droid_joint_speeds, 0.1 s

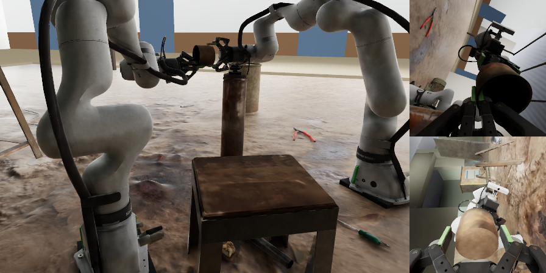R joints 44 19 -33 -103 105 96 -27, 601 -64 457, 0 100 0, 0 0 -100, 91. L joints 6 20 -35 -108 -98 118 16, 552 -12 416, 0 -100 2, 43 1 90, 8. Camera -739 523 555, 87 -37 -32, -39 -92 0

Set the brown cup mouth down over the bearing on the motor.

[0.02, 0.00, 0.04, 0.01, 0.02, 0.06, 0.00, 0.00, 0.00, 0.00, 0.00, 0.00, 0.00, 0.00, 0.00, 0.99]
